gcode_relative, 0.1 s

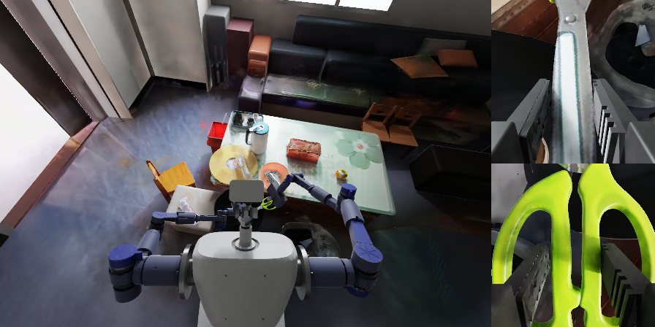R 511 -181 101, -15 33 -93, 91 41 0, 30. L 453 -58 90, 31 -64 -70, -90 -44 1, 22. Camera -116 18 1504, 56 -2 -83, 0 -100 3

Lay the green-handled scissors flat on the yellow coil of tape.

T1 G91 G1 X0.0 Y0.0 Z0.0 A0.0 B0.0 C0.0 S41.5
T2 G91 G1 X0.0 Y0.0 Z0.0 A0.0 B0.0 C0.0 S0.0
